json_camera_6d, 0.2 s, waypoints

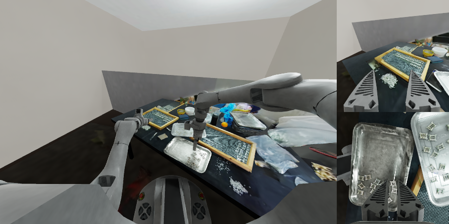R 199 265 730, 0 89 45, 42 -41 81, 33. L -210 67 877, 0 -2 100, 100 -1 0, 119. Base. Camera 595, 0 -89 -45
{"right": {"position": [0.199, 0.265, 0.730], "rotation": [-0.908, -0.190, 0.374, 0.420, -0.405, 0.812], "gripper": 0.033}, "left": {"position": [-0.210, 0.067, 0.877], "rotation": [-0.007, -1.000, -0.016, 1.000, -0.007, 0.001], "gripper": 0.119}, "base": [0.000, 0.000, 0.000]}

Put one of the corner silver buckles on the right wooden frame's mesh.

{"right": {"position": [0.199, 0.267, 0.731], "rotation": [-0.908, -0.190, 0.374, 0.420, -0.404, 0.813], "gripper": 0.033}, "left": {"position": [-0.210, 0.067, 0.877], "rotation": [-0.007, -1.000, -0.016, 1.000, -0.007, 0.001], "gripper": 0.119}, "base": [0.000, 0.000, 0.000]}
